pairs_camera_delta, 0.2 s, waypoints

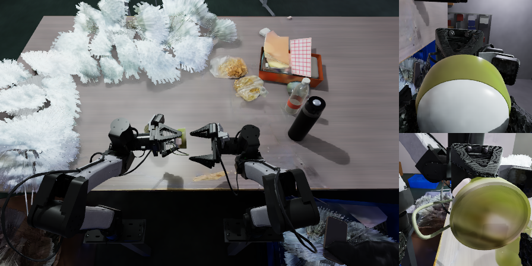R -21 43 796, -100 0 -2, -1 -85 53, 93. L -70 24 797, 100 -5 5, 1 -57 -82, 70. Camera 912, 1 -54 -84

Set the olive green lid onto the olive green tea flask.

R: position x=+3 y=+5 z=-1 rotation rx=-1.5 ry=+0.0 rz=-0.1 grip=+1 | L: position x=-2 y=-57 z=+18 rotation rx=-12.2 ry=-6.9 rz=-5.7 grip=-41
